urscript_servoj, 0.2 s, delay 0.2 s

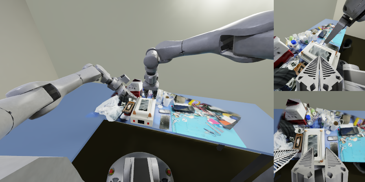R joints 22 -20 -118 -77 172 -18 -63, 395 -73 209, 34 -8 -94, -23 -97 0, 50. L joints 22 36 59 -68 -26 30 -61, 414 42 183, 21 -68 -71, -96 -29 0, 0. Base. Camera -238 25 630, 86 1 -50, 1 -100 0
servoj([0.3900, -0.3544, -2.0632, -1.3484, 3.0101, -0.3086, -1.1052]) # right
rq_move(150) # right
servoj([0.3875, 0.6370, 1.0288, -1.1825, -0.4580, 0.5275, -1.0571]) # left
rq_move(255) # left
set_base([0.000, 0.000, 0.0000])

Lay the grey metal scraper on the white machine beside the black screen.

halt
